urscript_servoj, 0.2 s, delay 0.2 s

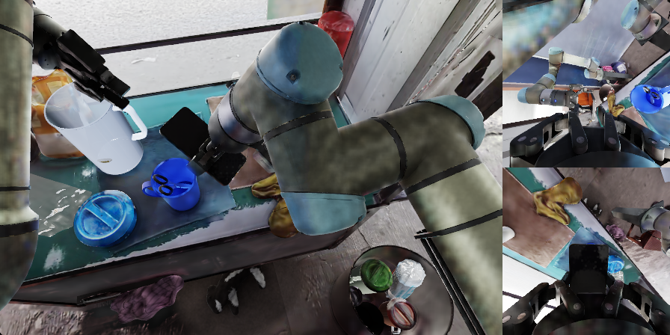R joints 109 -97 89 -106 -73 -31, 433 69 1163, 26 41 -87, -82 57 3, 77. L joints 89 -64 37 -17 -143 53, 487 210 1256, -46 -78 -42, 21 37 -91, 45. Camera 150 -1 1607, 48 -2 -88, -3 -100 0
servoj([1.9037, -1.6934, 1.5493, -1.8489, -1.2672, -0.5489]) # right
rq_move(31) # right
servoj([1.5477, -1.1157, 0.6425, -0.2927, -2.4979, 0.9302]) # left
rq_move(125) # left

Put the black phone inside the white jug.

servoj([1.9401, -1.7036, 1.5254, -1.8557, -1.2408, -0.5852]) # right
rq_move(148) # right
rq_move(124) # left
